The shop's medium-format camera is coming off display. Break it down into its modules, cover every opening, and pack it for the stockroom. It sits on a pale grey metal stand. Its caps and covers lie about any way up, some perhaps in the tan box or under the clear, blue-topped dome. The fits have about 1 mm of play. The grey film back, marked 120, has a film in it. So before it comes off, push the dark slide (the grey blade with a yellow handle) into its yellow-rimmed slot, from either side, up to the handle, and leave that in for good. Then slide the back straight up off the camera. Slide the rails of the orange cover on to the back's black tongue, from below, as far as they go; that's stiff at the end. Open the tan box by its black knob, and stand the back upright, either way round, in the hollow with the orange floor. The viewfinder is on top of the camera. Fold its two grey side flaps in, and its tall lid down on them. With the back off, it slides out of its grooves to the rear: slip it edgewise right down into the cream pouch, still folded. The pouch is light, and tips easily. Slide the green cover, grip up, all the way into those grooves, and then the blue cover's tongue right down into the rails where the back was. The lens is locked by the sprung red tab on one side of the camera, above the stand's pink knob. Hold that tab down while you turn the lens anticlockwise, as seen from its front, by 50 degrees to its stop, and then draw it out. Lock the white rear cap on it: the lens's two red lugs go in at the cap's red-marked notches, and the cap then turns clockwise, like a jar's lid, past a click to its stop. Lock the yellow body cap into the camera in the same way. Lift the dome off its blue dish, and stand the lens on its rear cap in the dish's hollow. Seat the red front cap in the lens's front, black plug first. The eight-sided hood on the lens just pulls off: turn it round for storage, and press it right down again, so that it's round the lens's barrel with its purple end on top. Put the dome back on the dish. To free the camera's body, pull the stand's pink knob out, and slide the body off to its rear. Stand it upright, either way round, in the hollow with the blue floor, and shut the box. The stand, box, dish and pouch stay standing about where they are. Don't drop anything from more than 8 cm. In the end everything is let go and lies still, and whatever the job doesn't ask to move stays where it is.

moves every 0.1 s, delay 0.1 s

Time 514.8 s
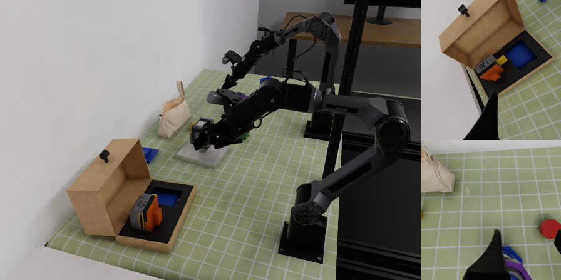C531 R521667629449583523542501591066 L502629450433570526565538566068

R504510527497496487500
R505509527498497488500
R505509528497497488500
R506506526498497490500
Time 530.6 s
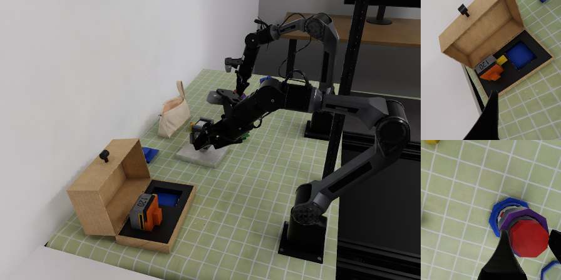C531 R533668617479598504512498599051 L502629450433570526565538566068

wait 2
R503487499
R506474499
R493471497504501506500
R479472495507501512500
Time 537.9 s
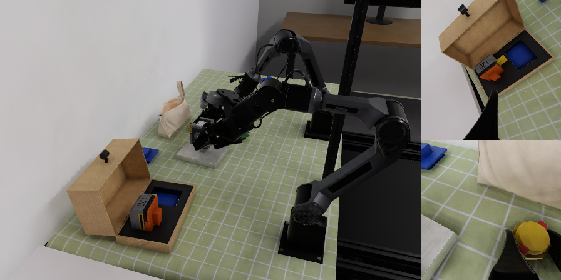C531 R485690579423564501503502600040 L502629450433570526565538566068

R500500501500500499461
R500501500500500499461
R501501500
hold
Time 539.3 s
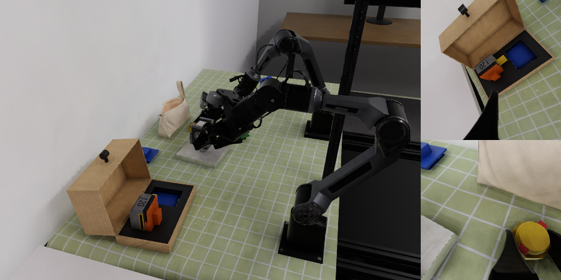C531 R485690579423564501503502600040 L502629450433570526565538566068

R501479500 L495490527510505507500
R504479502498503499490 L496490532512505507500
R509481504496506498490 L498491538513506506500
R511483505496507497490 L499491539514507506500
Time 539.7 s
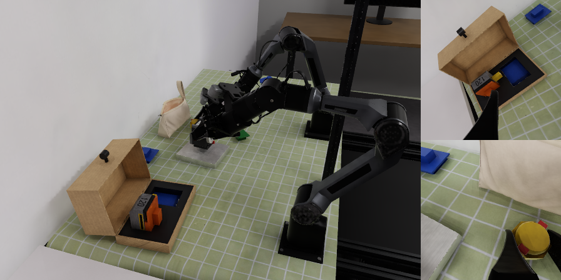C531 R486686579425566501504503600040 L501625458430562537567536565068

R516487505493509495490 L501492541515507505495
R521494504491511492490 L503493543516508504495
R523499503491510492490 L505494541516507503500
R525500500489511491490 L508495541517507502500
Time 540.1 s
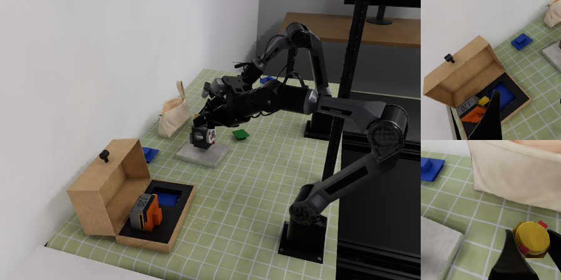C531 R491682580429570503514509599040 L502623471431551552571530564064

R526500497488510491490 L510496543517507501500
R524499496489509492490 L510497538516507500500
R525498492487509492490 L513497538516507499500
R527498489485509491490 L517499539517507499500
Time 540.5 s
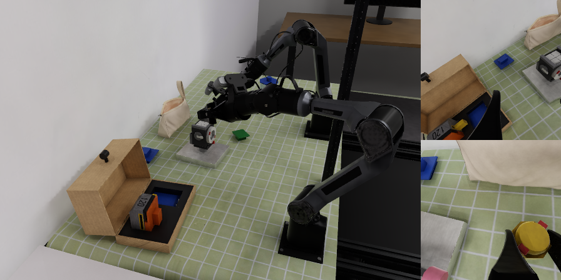C531 R498682579436577502525518595040 L505623484436541565576520562064

R524498490487508493490 L515499533514506499500
R525497485486506493490 L518500532515506498495
R527495481484506492490 L521501533515506497495
R522496483487504494490 L517501526513505497500
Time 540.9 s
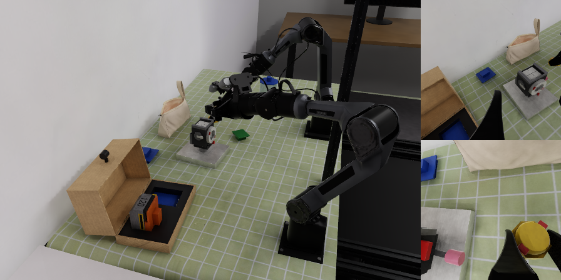C531 R506681575442582495536531588040 L511623495442532575581509558061

R523494479485504494490 L519502526513505496500
R525492474483504493490 L523503527514505495500
R528487468479503493490 L527504529515506494500
R529484464477503493490 L528505527516505493500
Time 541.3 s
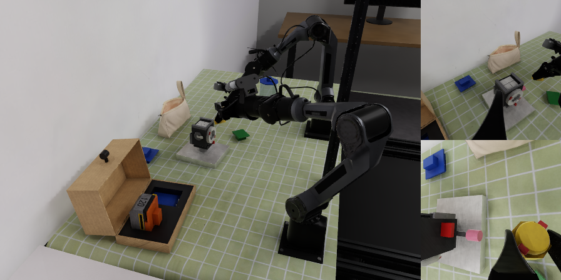C531 R513679567447584484544543579040 L518624504449523583585497553060

R521489473484501495490 L518502518511503495500
R519487473484500496490 L518503514510503496500
R519484470482500497490 L521504513510504495500
R517486475485500498490 L518504511508503496500
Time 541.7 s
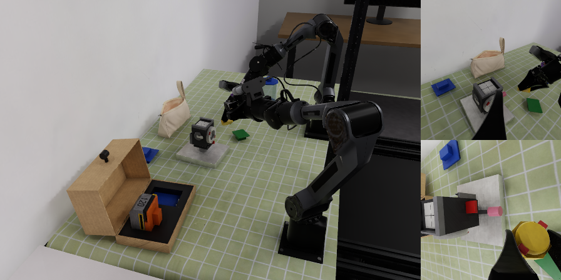C531 R519675558451582471548553570040 L524626509454517587586487549060

R517482473484499498490 L518504510508503496500
R518479470482499498490 L519504511508503496500
R516481474484498499490 L516503509507502496500
R516478472483497499490 L516504507507502496500
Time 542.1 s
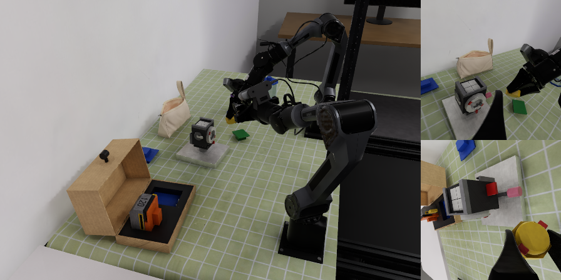C531 R524668548452575455550566557040 L531628513459511590588479543060

R517475471482497500490 L516504505507502496500
R515477474484498500490 L514504504506502496500
R515474474483497501490 L513503504506502497500
R516470474482497502490 L514503504506502497500
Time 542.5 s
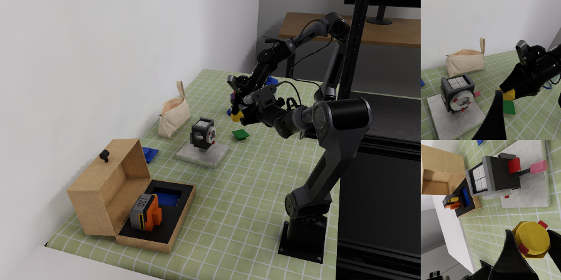C531 R527662540452567443550574546040 L536629515461508592588473540060

R515473476484497502490 L512503503505502497500
R515470477484496503490 L510502502504501497500
R514470478484496503490 L508502502503501498500
R514470479484496503490 L508502502503501498500
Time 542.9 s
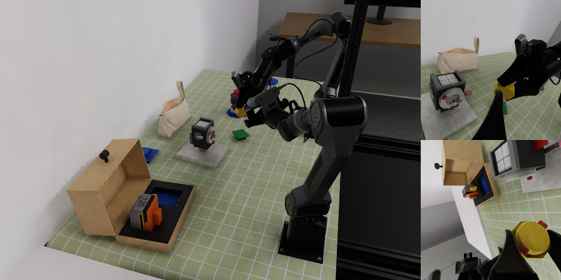C531 R531652532452555431547582532040 L540630516463504593588468536060

R511479485489497502490 L505501501
R510482488490497502490 L504500500
R510484489491497503490 L503500500
R510483490491497503490 L502500500
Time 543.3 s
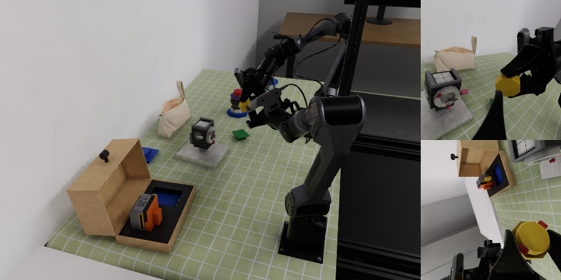C531 R533646528453546425545586524040 L541631516464503593587466535060

R509484491492498503490 L502500500
R507486492494498502490
R507489493494498502490 L502501500
R507490494494498502490
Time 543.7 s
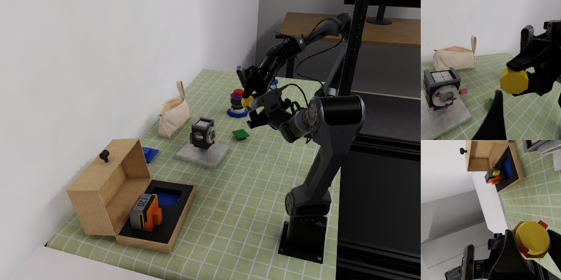C531 R534641525453539421543589518040 L542631516464503593587465535060

R507489493494498502490 L502500500501500500500
R507489494495498502490
R506491495496498502490
R505494496497499501490
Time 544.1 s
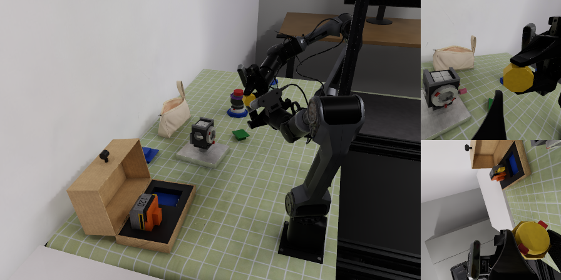C531 R535638524453535419542590515040 L542631516464503593587465535060

R505496497497499501490
R504497497
R504497497
R504497497
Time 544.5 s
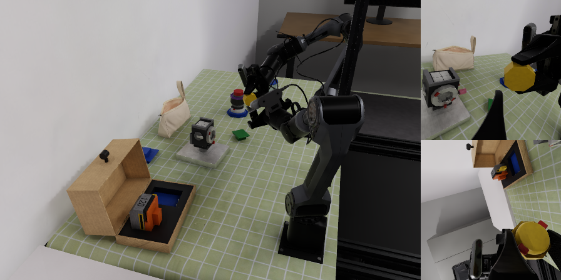C531 R535638523453534419541590514040 L542631516464503593587465535060

R504498497
R504498497
R504497497
R504498497
R504498497
R504498497
R504498497
R504498497
R504498498
R503498499
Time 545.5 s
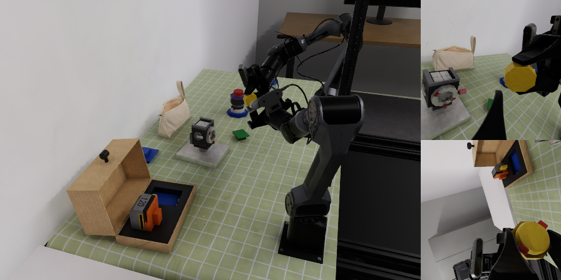C531 R536637523453533418541590513040 L542631516464503593587465535060

R501499499
R500499500
hold
L496501509500501500500
L493501516
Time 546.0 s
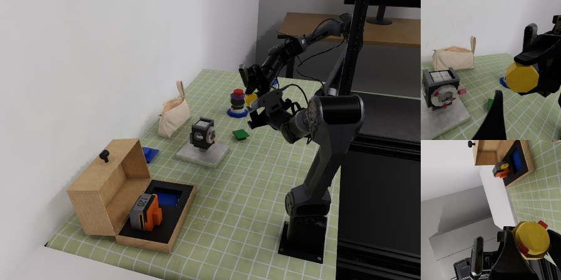C531 R536637523454532418541590513040 L542631516464503593587465535060

L491499519501502500500
L493495515
L494494513
L494494512
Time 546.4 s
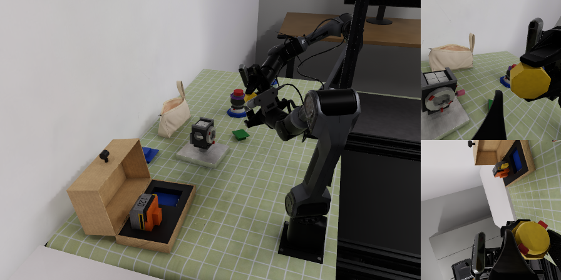C531 R536637523454532417541590513040 L540633521465504594587465534060

L494494511
L494495510
L496495507
L496494508
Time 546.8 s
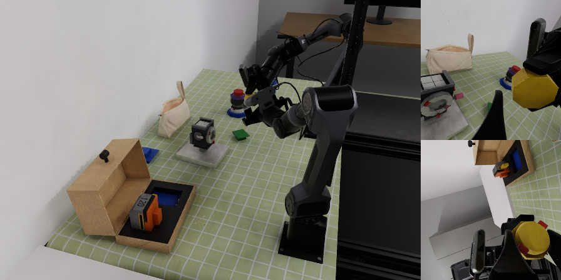C531 R536637523454532417541590513040 L539633524466504594587465534060

L495494508
L495494508
L496495506
L497495504
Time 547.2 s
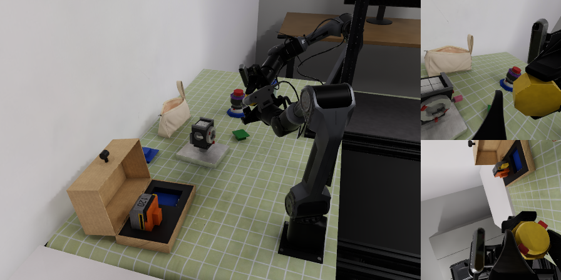C531 R536637523454532417541591513040 L538633526466504594587465534060

L498495502
L498494502
L498494502
L498494501
L498495501
L498495501
L498494501
L498495501
L498495501
L498495501
L498495501
L498495501
L498495501
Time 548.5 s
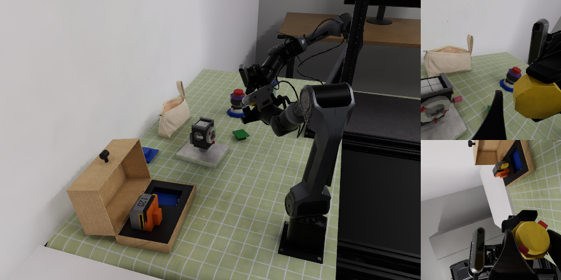C531 R536637523454532417541591513040 L538633527466504594587465533060

L499496501
L500497501
L500498500
hold
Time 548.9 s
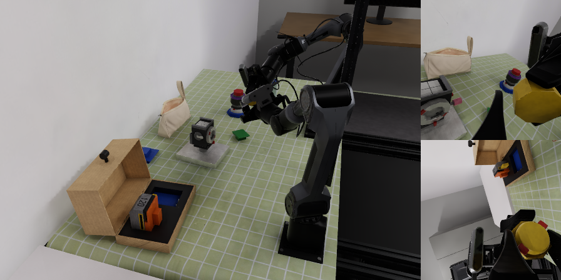C531 R536637523454532417541591513040 L538632527466503594587465533060

L500499500500501500460
L500499500500501500460
L500499500500500500460
L499500500500500500461
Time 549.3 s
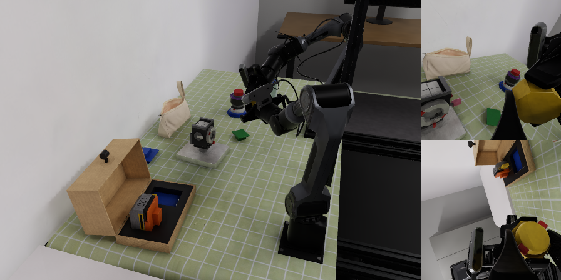C531 R536637523454532417540591513040 L538631527466503594588465533040

L499500500500500500461
L500500500500500500461
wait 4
R501500500500500500515
R501500500500500500515
R501500500500500500513
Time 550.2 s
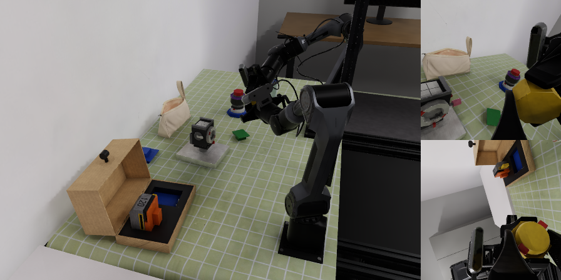C531 R536637523454532417540591513046 L538631527466503594588465532040

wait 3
R499502500
R506498511501500500500
R513494523
R516494528508499503500
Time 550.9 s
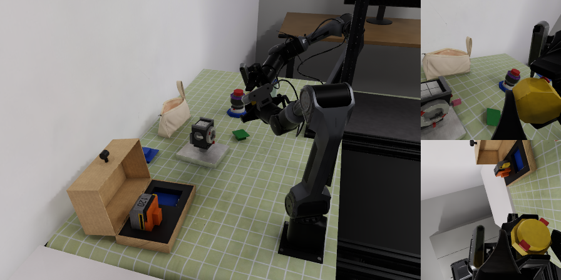C531 R537636523454532417540591513053 L538631527466503594588465532040

R516497527515498505500
R512502524521498507500
R507504524523499508500
R503506525524500508500
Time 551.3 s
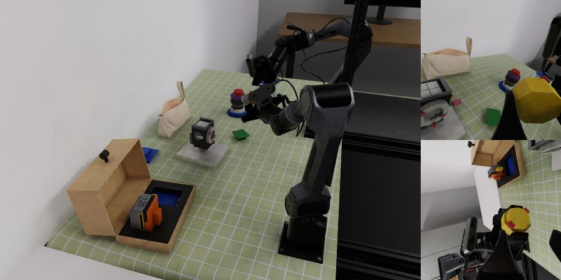C531 R542635533453541422532590528053 L538631527466503594588465532040

R500507528525501507500
R497508532526502507500
R496508534526503507500
R495507538526504507500
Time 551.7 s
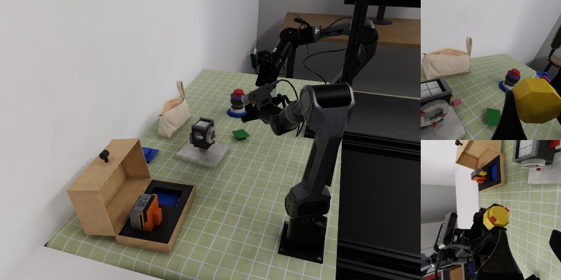C531 R544638541452557433524582552053 L538631527466503594588465532040

R495506540526504507500
R494504542526505507500 L504512505494502498490
R494502543526505507500 L507523511487504495490
R494499545527505507500 L511535514481506493490
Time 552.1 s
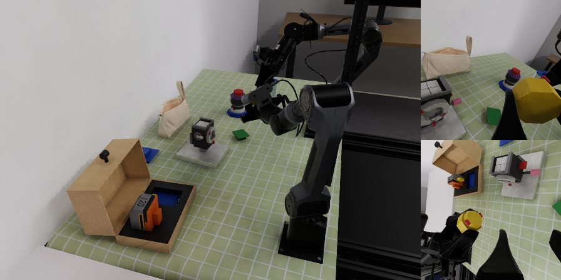C531 R544640552448568449520568570053 L538632527466503594588465533040

R494498547527505506500 L513541514477507492490
R495495548527505506500 L515543511476508493490
R495492549526506506500 L516543508475508493490
R496489549526506507500 L516542504475508493490
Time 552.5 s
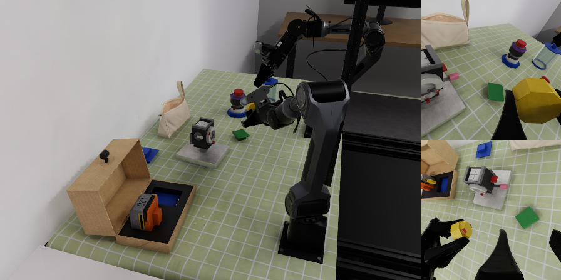C531 R544641565444577471518546587053 L540643532473527592587465535040

R496486550526506507500 L516541501475507493490
R497483550526505506500 L516540497475507493490
R497480550527505506500 L516538494475506494490
R498477549528505506500 L516536490475506494490
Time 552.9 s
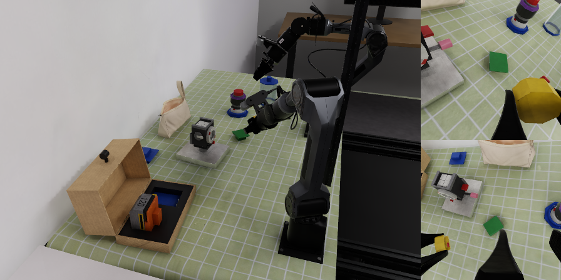C531 R545638580440580494520522595053 L544656533483552583587469538040

R500475548528505507500 L515534488475506495490
R498479534519504506500 L513532484474505495490
R497484520510503505500 L512530481474505495490
R496489510504502504500 L511527478474504495490
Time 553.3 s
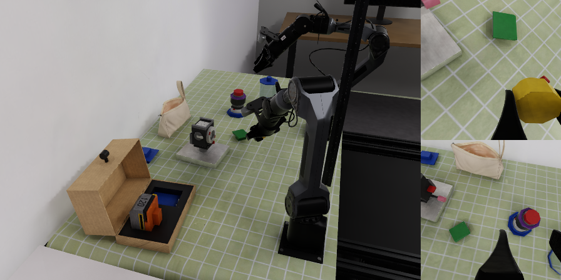C531 R546632595438576518522494597053 L549668529492576564588475541040

R495491507502502504500 L511525476474504496490
R495491506502502504500 L510522474473504497490
R495491505502502504500 L509519472473504497490
R495491505502501504500 L507516470473503497490
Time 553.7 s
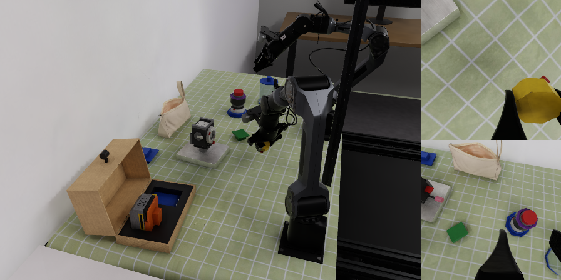C531 R546632595438576519522494597053 L551676523498591541588483543040

R495491505502501504500 L506513470474503498490
R495491504501501504500 L505508477481502499490
R495491504501501504500 L504505479483502499490
R495491504501501504500 L503504481485501499490
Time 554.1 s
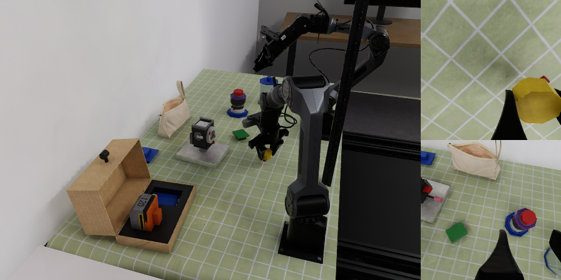C531 R546632596438576520523493597053 L552680516501598518589491544040

R495491504501501504500 L502503482486501499490
R494491504501501504500 L502503482487501499490
R495491504501501504500 L502502487491501500490
R495491504502501504500 L502503491494500500490
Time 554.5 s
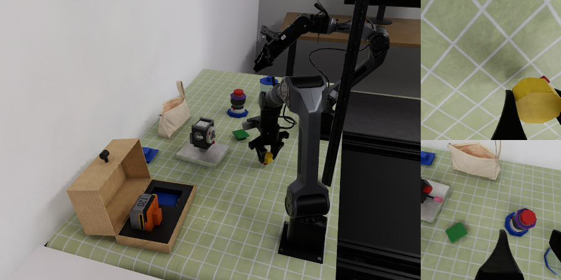C531 R546632596438576520523493597053 L553681513502600506590496544040

R495492504502501504500 L502506494496500500490
R495492504501501504500 L502508495496500500490
R495492504501501504500 L502509495496500500490
R495492504501501504500 L502506495497501500490
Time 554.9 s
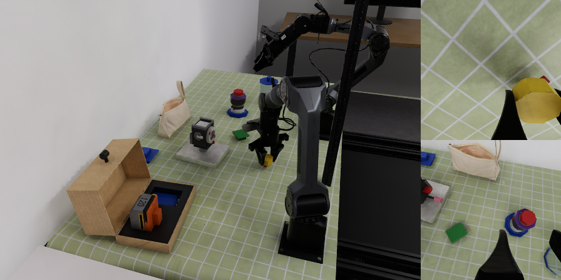C531 R546631596438576520523493597053 L552682512502600504590497544040

R495492504501501504500 L502503496
R495492504501501504500 L502501496
R495492504501501504500 L502501496
R495492504502501504500 L502501496
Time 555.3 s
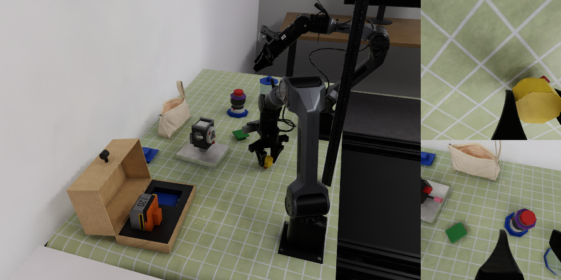C531 R546631596438576520523493597053 L553684511502600502589497545040

R495492504502501504500 L502501496
R495492504501502504500 L502501496
R495493503501501503500 L501501496
R495493503501501503500 L501501497
R495493504501501503500 L501501498
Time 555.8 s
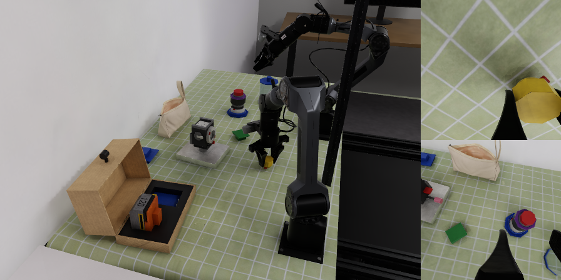C531 R546631596437575520523493597053 L553684511502600502590498544040

R495493504501501503500 L501501498
R495493503501501503500 L500501498
R495493503501501503500 L500501498
R495493503501501503500
R495493504501501503500 L500500498
R495493504501501503500 L500501498
R495493503501501503500
R495493503501501503500
R495493503501501503500
R495493503501501503500
R495493503501501503500
R495493504501501503500
R495493504501501503500
R495493503501501503500
R495493503501501503500
R495493503501501503500 L500502500498499502490
R495493503501501503500 L500505500495499503490
R495493503501501503500 L500505500496499503490
R495493504501501503500 L500504501498499502490
R495493504501501503500 L500503502
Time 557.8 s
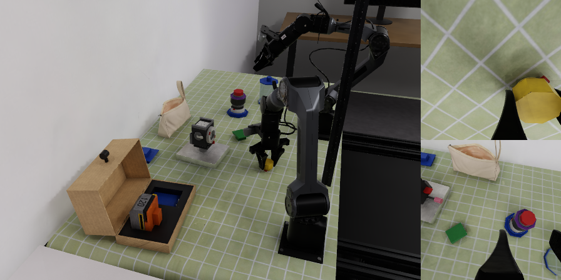C531 R546631596437575520523493597053 L553686510500600497590502544040

R495493503501501503500 L500503503
R495493503501501503500 L500505503
R495493503501501503500 L500504503
R495493503501501503500 L500504502
R495493504501501503500 L500500500
R495493504501501503500
R495493503501501503500
R495493503501501503500
R495493503501501503500 L500501501500500500514
R495493503501501503500 L500501500500500500512
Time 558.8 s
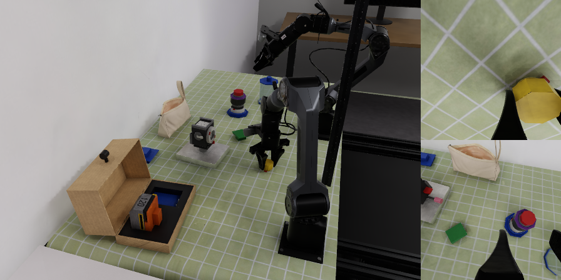C531 R546631596437575520523493597053 L553687510499600497590503544040

R495493503501501503500 L500500500500500500510
R495493504501501503500
R495493504501501503500
R495493503501501503500
R495493503501501503500 L500487501
R495493503501501503500 L501474502
R495493503501501503500 L503469502502493499500
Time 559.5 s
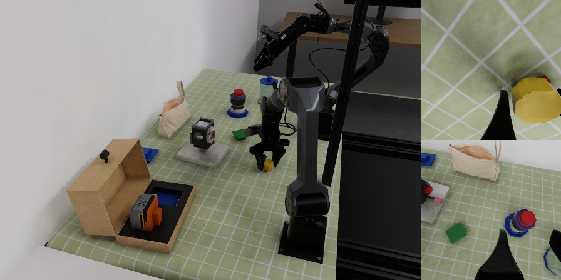C531 R546631596437575520523493597053 L553686510499600496590503544050

R495493504501501503500 L504468502504486497500
R495493504501501503500 L505479501505479496500
R495493503501501503500 L506487501505476495500
R495493503501501503500 L505493500505474494500
